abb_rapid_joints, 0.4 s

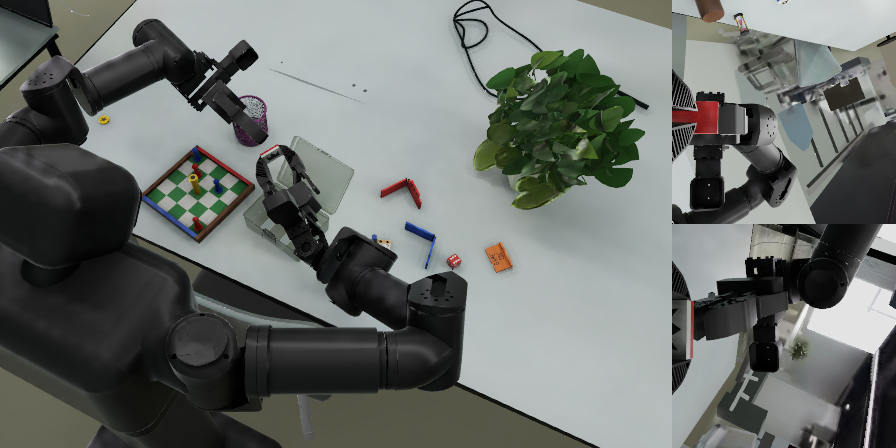R joints 89 -117 -51 -120 -40 -26 -29, 448 -55 242, 66 75 1, 70 -61 37, 39. L joints -76 18 -72 -42 68 62 -92, 481 -4 243, -39 -92 2, -35 17 92, 8. Camera -166 -492 1236, 46 23 -86, 44 -90 0
T_ROB_R: MoveAbsJ [88.8,-117.0,-50.7,-120.5,-40.2,-25.6,-28.9], vmax, fine, tool0;
T_ROB_R: g_MoveTo 39.1;
T_ROB_L: MoveAbsJ [-75.9,17.8,-72.4,-41.5,67.8,61.6,-92.2], vmax, fine, tool0;
T_ROB_L: g_MoveTo 7.7;

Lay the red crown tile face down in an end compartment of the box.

T_ROB_R: MoveAbsJ [91.1,-119.6,-52.0,-117.6,-38.3,-28.8,-31.8], vmax, fine, tool0;
T_ROB_R: g_MoveTo 28.5;
T_ROB_L: MoveAbsJ [-75.5,18.3,-74.2,-42.6,73.1,61.4,-91.2], vmax, fine, tool0;
T_ROB_L: g_MoveTo 8.3;
